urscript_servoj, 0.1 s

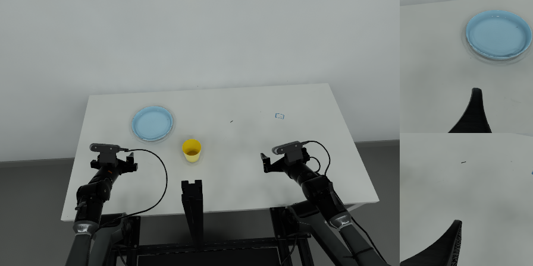R joints 14 32 -13 -6 23 2, 202 -259 164, 80 14 -58, 21 -98 5, 100. L joints 1 36 -19 -15 25 19, 220 283 176, 79 -6 -61, -12 -99 -5, 64. Camera -173 23 940, 52 -2 -85, -6 -100 -1
servoj([0.2446, 0.5619, -0.2317, -0.1007, 0.3942, 0.0287]) # right
rq_move(0) # right
servoj([0.0217, 0.6347, -0.3269, -0.2582, 0.4385, 0.3354]) # left
rq_move(92) # left

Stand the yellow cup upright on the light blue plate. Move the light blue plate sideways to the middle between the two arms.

servoj([0.3669, 0.7788, -0.3523, -0.1221, 0.3749, 0.0722]) # right
servoj([0.0638, 0.8721, -0.4741, -0.3544, 0.4731, 0.4116]) # left
rq_move(112) # left
